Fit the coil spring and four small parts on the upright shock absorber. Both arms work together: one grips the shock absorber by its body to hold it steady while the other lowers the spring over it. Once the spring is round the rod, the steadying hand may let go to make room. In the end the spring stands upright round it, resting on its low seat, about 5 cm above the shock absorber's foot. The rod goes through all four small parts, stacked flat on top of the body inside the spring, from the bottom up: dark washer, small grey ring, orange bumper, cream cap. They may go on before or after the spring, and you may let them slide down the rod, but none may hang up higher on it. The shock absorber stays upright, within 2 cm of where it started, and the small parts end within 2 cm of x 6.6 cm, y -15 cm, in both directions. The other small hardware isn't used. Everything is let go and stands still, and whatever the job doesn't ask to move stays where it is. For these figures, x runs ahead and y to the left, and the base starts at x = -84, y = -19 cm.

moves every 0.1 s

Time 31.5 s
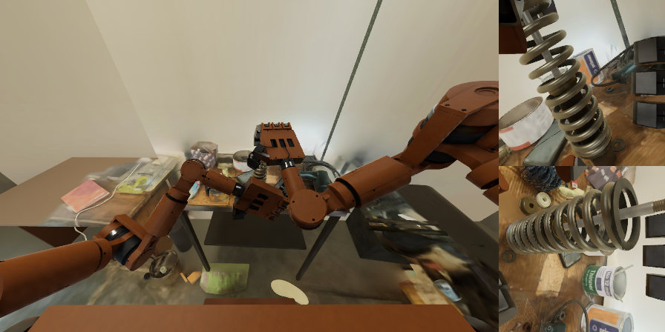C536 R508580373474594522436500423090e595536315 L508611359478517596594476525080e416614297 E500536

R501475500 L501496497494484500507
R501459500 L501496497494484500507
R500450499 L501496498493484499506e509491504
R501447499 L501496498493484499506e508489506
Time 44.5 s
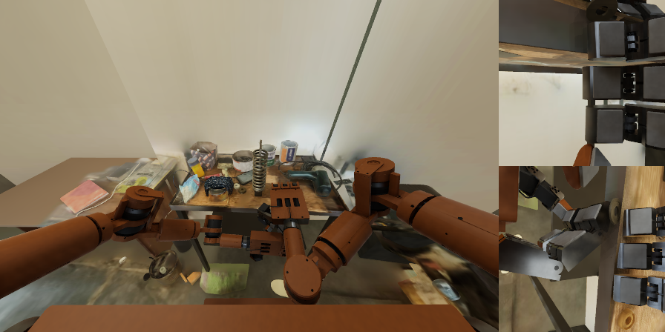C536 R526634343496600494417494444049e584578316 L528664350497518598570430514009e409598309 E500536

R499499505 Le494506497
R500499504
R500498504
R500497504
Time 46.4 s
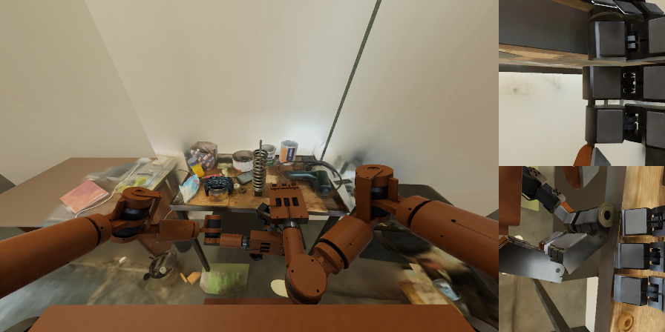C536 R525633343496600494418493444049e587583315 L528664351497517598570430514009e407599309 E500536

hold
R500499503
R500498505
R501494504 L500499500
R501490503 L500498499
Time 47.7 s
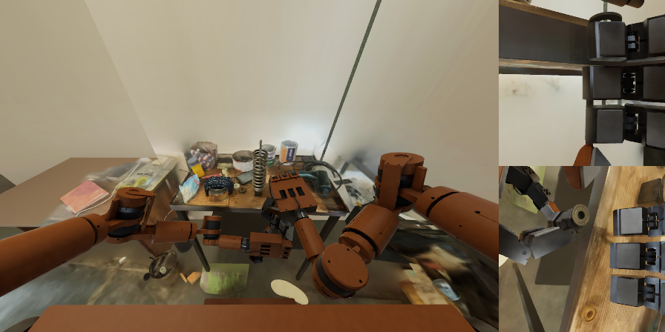C536 R525623343498600496431495428045e600574318 L528661347498517598570430514009e404600309 E500536

R503497501502489500500e523477503 L500495494
R502497500502489499500e513460504 L500494494
R502496500502488498500 L500493496
R503496501502488499500 L499492498e492501500
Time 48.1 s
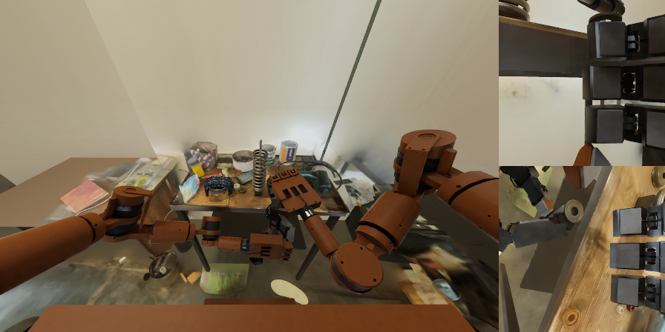C536 R526622343497600498445497417045e604557319 L528659345498518598570430514009e402599309 E500536

R504496501502488498500 L499491499e492500500
R504496501502488498500 L499490500
R503496501502489498500 L500494500
R503497501503489498500e487468490
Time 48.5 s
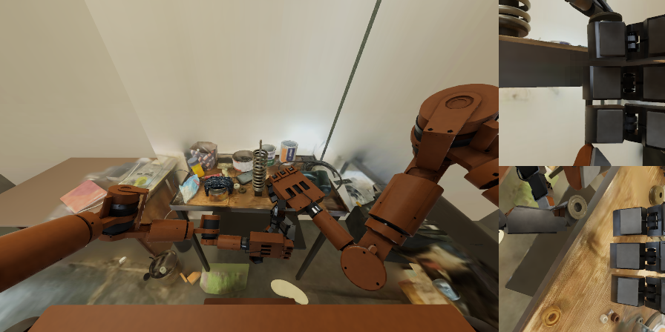C536 R526620343498600499458498409045e596534315 L528656345498517598570430514009e400599310 E500536

R501505501502493499500
R501512501501496499500
R500509500e508512505
R500503500e508507503
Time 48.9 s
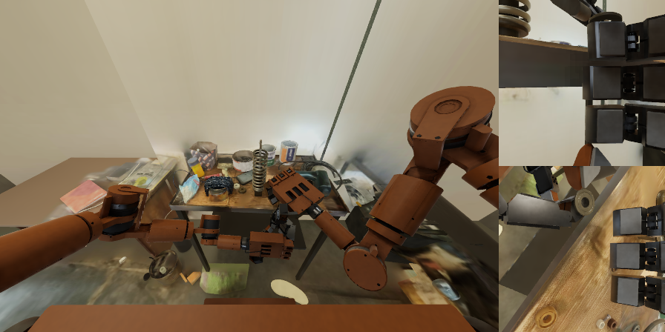C536 R527623343500600501465501406045e595533315 L528656345498517598570430514009e400599310 E500536

hold
hold
hold
R502505500
R504511500
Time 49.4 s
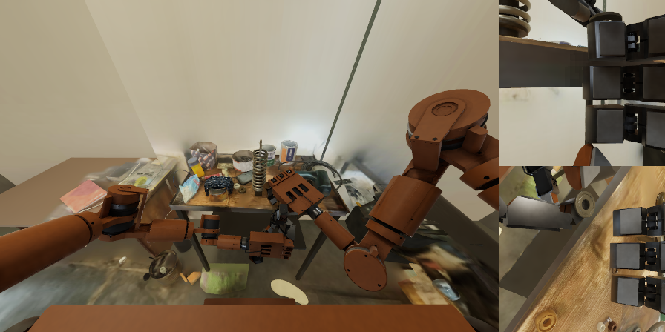C536 R527625343499600501465501406045e596535316 L528656345498517598570430514009e400598310 E500536

R503512500
R501509500
R500505500e507509503
Re507506502
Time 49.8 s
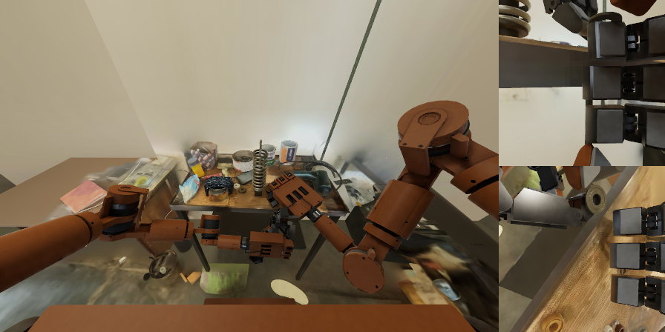C536 R528628343500600501465501406045e596539317 L528656345498517598570430514009e400598310 E500536

hold
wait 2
R500501500
R501502499
R501502499
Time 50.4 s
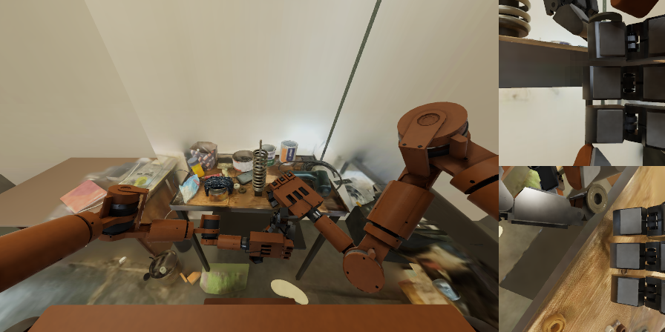C536 R528628343500600501465500406045e597540317 L528656345498517598570430514009e400598310 E500536

R501503500
R501502500500500500483e505505501
R500501500500500500483e505504501
hold
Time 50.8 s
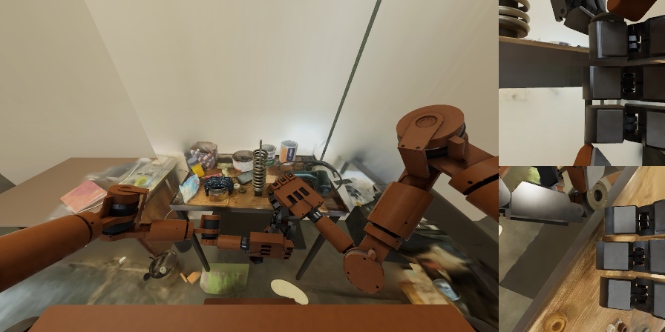C536 R528629343500600501465501406028e598541317 L528656345498517598570430514009e400598310 E500536

hold
hold
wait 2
R500500500500500500493
R500500500500500500493
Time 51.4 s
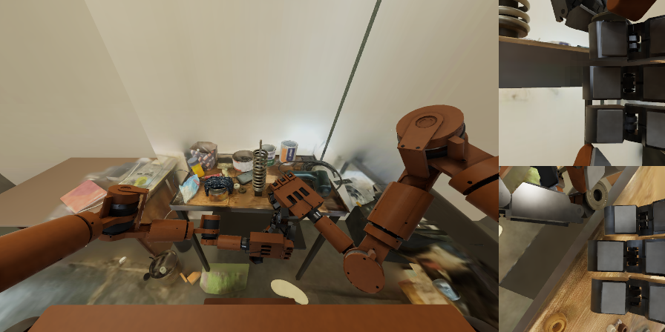C536 R528629343500600501465501406020e598541317 L528656345498517598570430514009e400598310 E500536

hold
hold
hold
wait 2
R500491500
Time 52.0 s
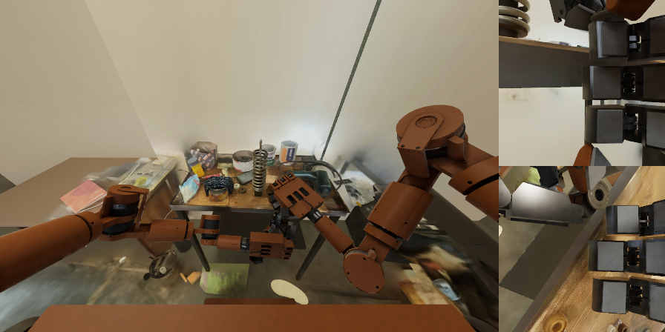C536 R528629343500600501465500406020e598540317 L528656345498517598570430514009e400598310 E500536

R500482500
R500478501
R501479500
R501488500e462467485
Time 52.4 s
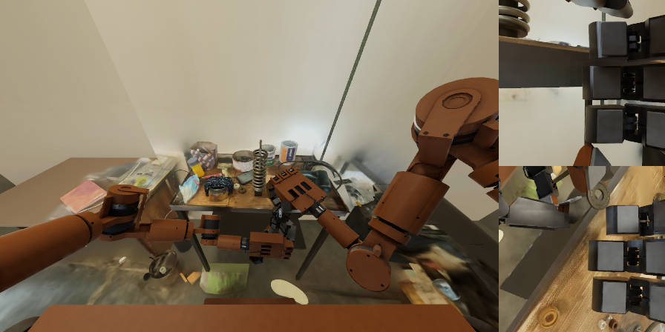C536 R527622342497600499465498406020e593530314 L528656345498517598570430514009e400598310 E500536

R501495502502500498500
hold
hold
R499490502 L497493489499499501500
R498479504500498500500 L493487478498498502500
